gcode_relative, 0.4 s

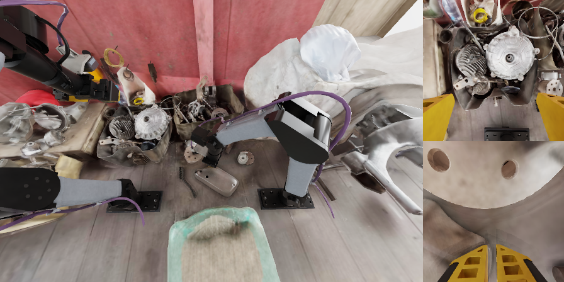R 177 -7 25, 2 10 -99, 90 -44 -3, 5. L 272 356 349, 47 1 -88, 0 -100 -1, 93. Camera -81 -7 618, 54 0 -84, -2 -100 -1

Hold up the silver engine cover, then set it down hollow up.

T1 G91 G1 X-13.5 Y-5.4 Z25.4 A-2.4 B-0.2 C1.9 S4.9
